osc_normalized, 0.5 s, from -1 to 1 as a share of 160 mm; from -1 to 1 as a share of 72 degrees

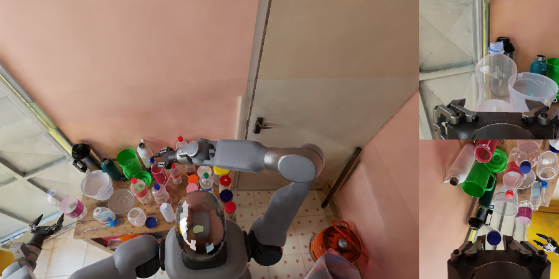R 388 202 473, 29 76 -58, -95 17 -25, 29. L 275 734 233, 93 -3 -37, -4 -100 0, 101. Camera -157 -23 1407, 56 -3 -83, -9 -100 -2

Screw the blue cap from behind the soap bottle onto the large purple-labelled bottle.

[0.010, -0.002, 0.004, -0.009, -0.022, 0.005, 0.76, 0.027, 0.012, -0.019, -0.001, -0.001, 0.001, -0.98]
